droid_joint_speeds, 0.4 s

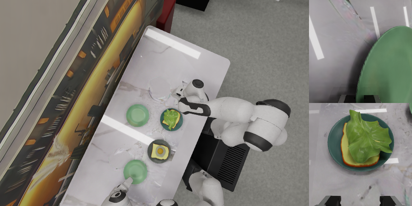R joints -29 -4 20 -161 44 149 -88, 349 -261 125, 4 34 -94, 99 -12 0, 40. L joints 27 40 1 -109 -24 122 111, 493 423 29, -18 -48 -86, -30 -81 51, 8. Camera 483 -63 1361, 4 -9 -99, -92 -40 0

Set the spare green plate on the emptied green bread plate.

[0.00, 0.00, 0.00, 0.00, 0.00, 0.00, 0.00, 0.48, 0.20, 0.21, -0.08, 0.43, -0.07, -0.76, 0.02, 0.95]
